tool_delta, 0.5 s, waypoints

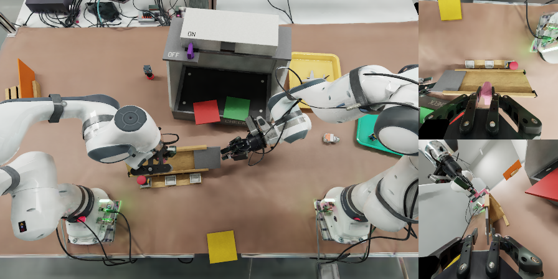R 50 925 276, -91 28 -30, -7 62 78, 37. L -188 834 239, 2 100 1, -100 2 -9, 26. Camera 1042, -1 94 35, 100 1 0

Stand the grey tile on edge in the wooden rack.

R495506527500500500500 L505504511498502500474
